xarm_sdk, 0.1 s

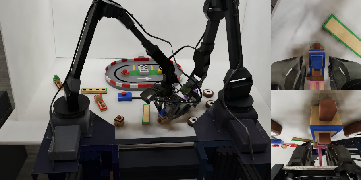R 134 -94 35, -36 61 -71, -86 -50 0, 52. L 111 -59 47, -1 1 -100, 87 49 0, 53. Camera -723 124 713, 84 -6 -55, -7 -100 0
right.set_servo_cartesian([134.3, -93.5, 35.4, 179.9, 44.9, -59.9])
right.set_gripper_position(655)
left.set_servo_cartesian([111.1, -58.9, 47.5, -179.9, -0.5, 119.5])
left.set_gripper_position(671)

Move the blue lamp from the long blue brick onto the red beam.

right.set_servo_cartesian([133.9, -93.6, 35.4, 179.9, 44.9, -59.8])
right.set_gripper_position(131)
left.set_servo_cartesian([112.1, -58.2, 47.7, -179.9, -0.5, 119.6])
left.set_gripper_position(140)
